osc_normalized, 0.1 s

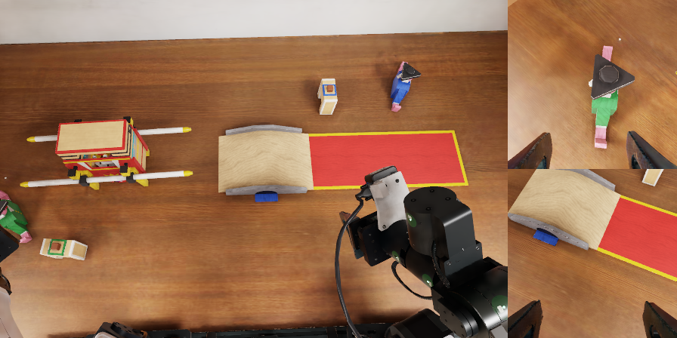R 215 -158 207, 62 26 -74, 38 -92 -1, 65. L 209 520 129, 52 47 -71, 67 -74 1, 49. Camera 66 30 793, 36 -1 -93, -3 -100 0

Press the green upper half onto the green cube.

[0.000, 0.000, 0.000, 0.000, 0.000, 0.000, -0.41, 0.032, 0.016, -0.077, -0.001, -0.006, 0.005, -0.07]
